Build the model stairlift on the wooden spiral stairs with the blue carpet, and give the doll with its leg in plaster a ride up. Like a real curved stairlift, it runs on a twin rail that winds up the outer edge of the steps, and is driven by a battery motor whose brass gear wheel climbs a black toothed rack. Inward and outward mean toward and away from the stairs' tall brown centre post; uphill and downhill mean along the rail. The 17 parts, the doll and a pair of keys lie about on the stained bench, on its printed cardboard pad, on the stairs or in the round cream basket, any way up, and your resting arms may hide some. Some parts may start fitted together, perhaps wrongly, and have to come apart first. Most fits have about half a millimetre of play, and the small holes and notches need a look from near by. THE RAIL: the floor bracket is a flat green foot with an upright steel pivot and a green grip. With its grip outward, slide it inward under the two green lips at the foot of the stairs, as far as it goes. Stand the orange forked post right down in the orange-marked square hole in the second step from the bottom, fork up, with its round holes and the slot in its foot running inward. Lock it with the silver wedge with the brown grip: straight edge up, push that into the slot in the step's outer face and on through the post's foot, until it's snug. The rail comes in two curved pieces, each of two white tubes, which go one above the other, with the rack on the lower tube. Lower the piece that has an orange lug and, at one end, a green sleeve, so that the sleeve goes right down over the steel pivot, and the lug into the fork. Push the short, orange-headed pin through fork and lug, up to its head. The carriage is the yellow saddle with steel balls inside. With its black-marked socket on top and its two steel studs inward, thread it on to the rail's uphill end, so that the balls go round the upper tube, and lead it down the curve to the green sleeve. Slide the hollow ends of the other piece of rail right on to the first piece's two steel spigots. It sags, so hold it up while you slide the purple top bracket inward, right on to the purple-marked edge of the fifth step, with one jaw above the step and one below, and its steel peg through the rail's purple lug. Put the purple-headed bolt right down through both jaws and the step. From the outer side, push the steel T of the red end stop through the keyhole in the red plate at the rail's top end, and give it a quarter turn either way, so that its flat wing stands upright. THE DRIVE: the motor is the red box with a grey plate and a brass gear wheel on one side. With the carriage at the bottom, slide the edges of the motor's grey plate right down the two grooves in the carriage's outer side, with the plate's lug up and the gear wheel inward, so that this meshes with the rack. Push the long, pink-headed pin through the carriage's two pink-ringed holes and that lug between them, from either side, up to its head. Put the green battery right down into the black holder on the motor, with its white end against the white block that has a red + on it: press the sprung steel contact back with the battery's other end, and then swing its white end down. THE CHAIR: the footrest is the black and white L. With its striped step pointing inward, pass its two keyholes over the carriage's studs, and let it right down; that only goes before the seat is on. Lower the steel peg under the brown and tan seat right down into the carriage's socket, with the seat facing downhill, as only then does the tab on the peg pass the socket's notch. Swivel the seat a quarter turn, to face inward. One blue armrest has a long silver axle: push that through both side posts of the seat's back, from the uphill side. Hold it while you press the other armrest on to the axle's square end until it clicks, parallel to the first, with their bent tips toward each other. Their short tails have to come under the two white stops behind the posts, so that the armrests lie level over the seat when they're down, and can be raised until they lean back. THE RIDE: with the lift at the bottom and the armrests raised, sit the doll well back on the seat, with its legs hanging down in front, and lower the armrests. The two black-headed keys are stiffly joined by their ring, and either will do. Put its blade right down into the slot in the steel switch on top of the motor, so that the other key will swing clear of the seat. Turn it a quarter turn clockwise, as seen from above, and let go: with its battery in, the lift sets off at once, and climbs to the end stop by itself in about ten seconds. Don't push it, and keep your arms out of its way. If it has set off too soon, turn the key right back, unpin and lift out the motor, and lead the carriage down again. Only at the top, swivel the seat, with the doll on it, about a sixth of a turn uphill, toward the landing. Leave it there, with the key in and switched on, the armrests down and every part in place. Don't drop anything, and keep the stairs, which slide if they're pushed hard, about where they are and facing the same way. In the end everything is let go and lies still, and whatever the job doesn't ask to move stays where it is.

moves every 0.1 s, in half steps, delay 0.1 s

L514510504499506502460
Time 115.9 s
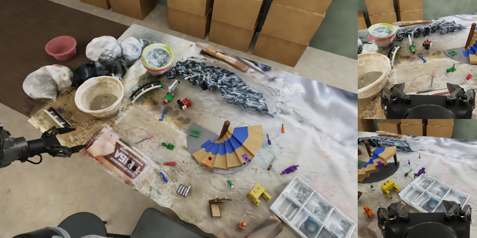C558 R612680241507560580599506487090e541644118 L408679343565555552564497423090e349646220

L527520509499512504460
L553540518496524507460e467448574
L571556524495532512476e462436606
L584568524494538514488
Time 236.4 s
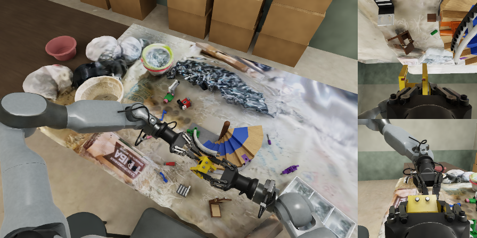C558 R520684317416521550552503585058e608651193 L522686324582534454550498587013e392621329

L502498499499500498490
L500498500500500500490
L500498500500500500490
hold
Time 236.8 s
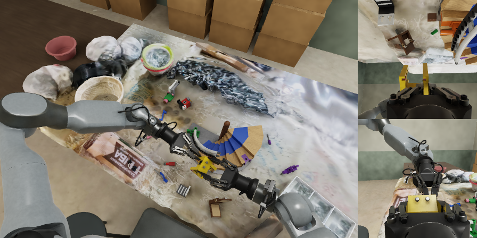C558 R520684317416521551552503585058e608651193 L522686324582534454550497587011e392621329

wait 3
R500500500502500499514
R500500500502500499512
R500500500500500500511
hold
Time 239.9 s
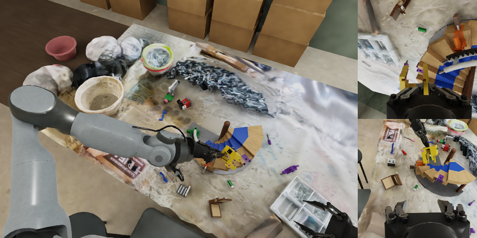C558 R594676276451570552557480580069e596618153 L545689333568570522440536572011e409616333

R510498497 L533484505480448533490
L530480510482448532490
L525482514483448534490
L521484515481448535490
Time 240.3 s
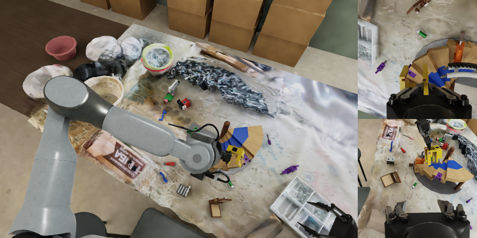C558 R595676276452570552557480580069e595619153 L548689333540586530413526542011e432610335

L518486518481446535490
L508490521484452532490
L504494520487458527490e586466465
L495506520491472519490e556464470
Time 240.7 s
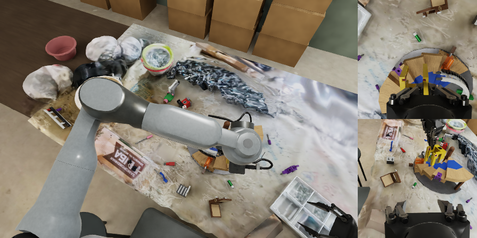C558 R595676276452570553557479580069e595619153 L548689334507597525400505508011e454606331

L492510523497484513490
L488520516500496506490
L491526507501506502490
L492520502e499488496
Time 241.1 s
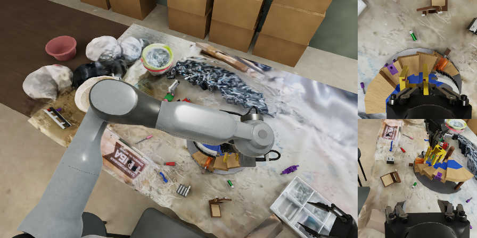C558 R595676276452570552557480580069e595619153 L547691337497597523400497499011e461602327

L496508499e502484493
L501496502
hold
hold
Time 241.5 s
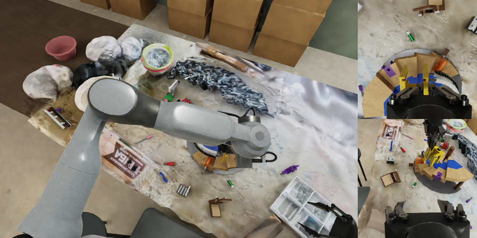C558 R595676276452570552557480580069e595619153 L546693337497597523400497500011e460601327

hold
L499502502
L497504503
L494504502501502498490
L492504502e489482499
L490504501501504498490e489480497
L488502503502508499490
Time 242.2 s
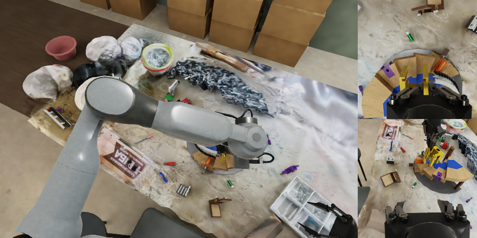C558 R595676276452570552557480580069e595619153 L545694338499597524400499502011e458600327

L487506504500510500490
L489506505500508500490
L489504505500508500490
L488504503500510500490
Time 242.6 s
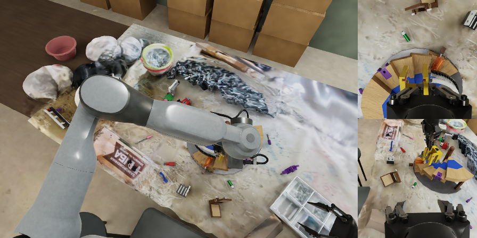C558 R595676276452570552557480580069e595619153 L543695338500597524400498508011e456599328

L489504505500508500490
L490504503500506500490
L494502502e495492497
L497500503500504500490e497490497
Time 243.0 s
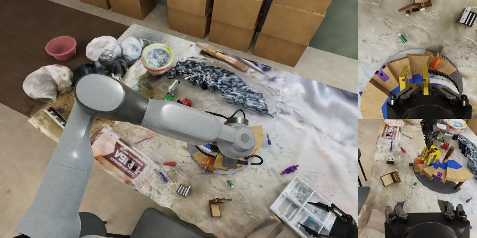C558 R595676276452570552557480580069e595619153 L541696338502597523401498513011e453598329

L497500503
L496502501500504500490
L494502502
L495502504500504500490
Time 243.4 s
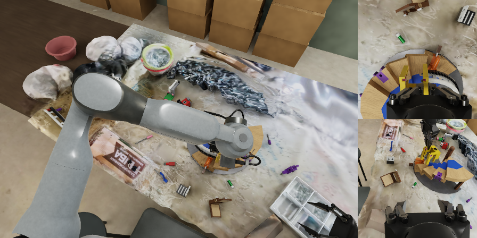C558 R595676276452570552557480580069e595619153 L541696339502597523401498516011e452597328

L497500503
L497500503
L497500503502504499490
L497502503
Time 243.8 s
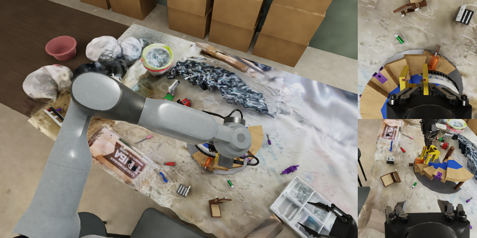C558 R595676276452570552557480580069e595619153 L540696339503597524402498518011e451597329

L494502502
L497502503500504500490
L497502503
L495502504
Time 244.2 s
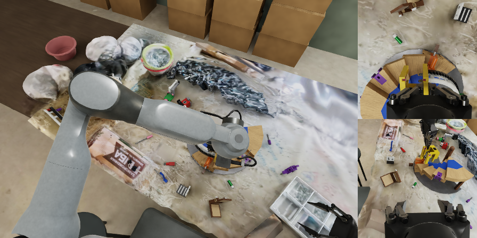C558 R595676276452570552557480580069e595619153 L540696339503597524402498520011e450597329

L495502504500502500490
L497502503500504500490
hold
hold
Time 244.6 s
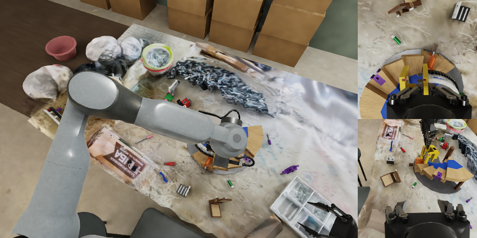C558 R595676276452570552557480580069e595619153 L539697339504597524403498522011e449597329

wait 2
L495502504500504500508
L491502505498508501500
L487504506498510501500
L490504507500510500500
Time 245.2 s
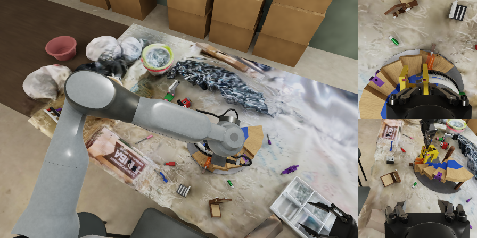C558 R595676276452570552557480580069e595619153 L538697340505597523404498527011e447597330

L489506505500510500500
L489506505500510500500
L488504508500508500500
L490504507500508500500e481514507
